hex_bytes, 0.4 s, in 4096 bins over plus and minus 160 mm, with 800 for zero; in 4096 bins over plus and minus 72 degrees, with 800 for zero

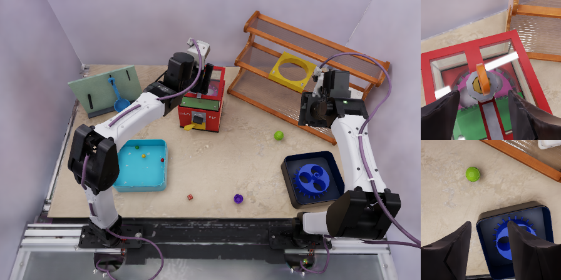R 329 744 484, 3 82 57, 100 2 -8, 44. L -20 720 641, 38 40 83, 91 0 -42, 58. Camera 963, 2 88 48, 100 -2 0

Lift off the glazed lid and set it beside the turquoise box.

7F87FE80D8037F97FE7F57DF8008828018018075B2
